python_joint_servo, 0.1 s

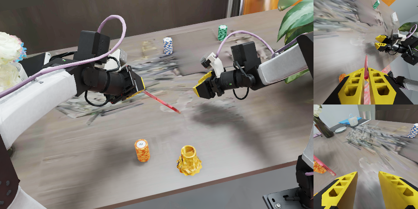R joints 9 99 47 16 -40 -15, 402 -143 110, 52 73 -45, 76 -64 -15, 45. L joints -30 84 70 -32 20 -33, 319 59 221, 39 -63 -68, -22 -78 59, 6. Camera -242 72 701, 71 -7 -70, -19 -98 -9
right.servo_j([0.151, 1.729, 0.826, 0.279, -0.695, -0.263])
right.gripper.move(0.045)
left.servo_j([-0.528, 1.469, 1.224, -0.564, 0.355, -0.583])
left.gripper.move(0.006)

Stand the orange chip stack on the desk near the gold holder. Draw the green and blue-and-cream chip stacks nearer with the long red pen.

right.servo_j([0.191, 1.604, 0.962, -0.223, -0.440, -0.131])
left.servo_j([-0.839, 1.414, 1.345, -0.893, -0.137, -0.826])
left.gripper.move(0.000)
